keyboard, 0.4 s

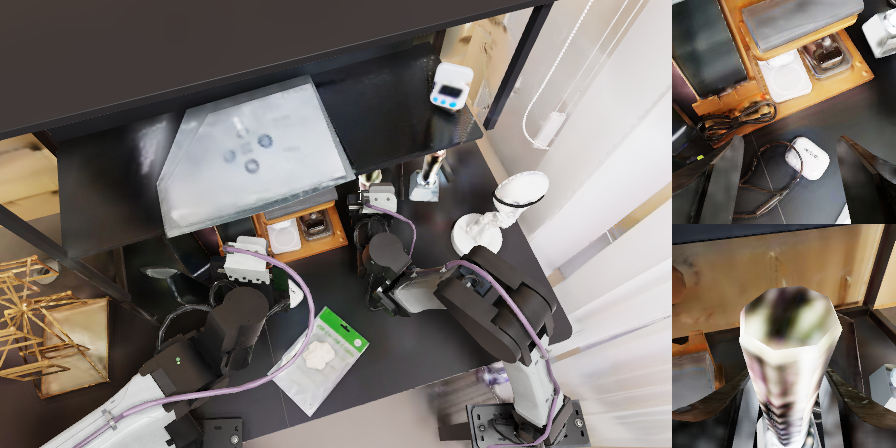R 54 769 464, -1 -13 99, 100 1 1, 39. L -138 720 267, 10 36 93, 99 2 -11, 65. Camera 907, -1 90 44, 100 2 0

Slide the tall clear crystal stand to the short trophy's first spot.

R> a2 r13 k2 j1 x39 L> x1
